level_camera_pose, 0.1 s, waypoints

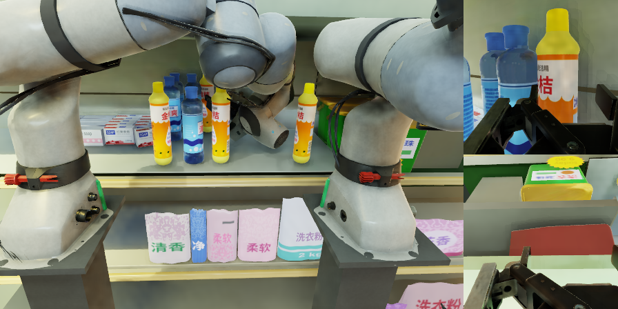R 482 -42 699, -1 86 50, -100 1 -4, 88. L -61 227 1101, -64 -22 74, 76 0 65, 67. Camera 369, 1 38 92, 100 -2 0
R620489425499586550400501496088 L485557525436478574576500565067

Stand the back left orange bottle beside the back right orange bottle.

L482557528429478567568500573067
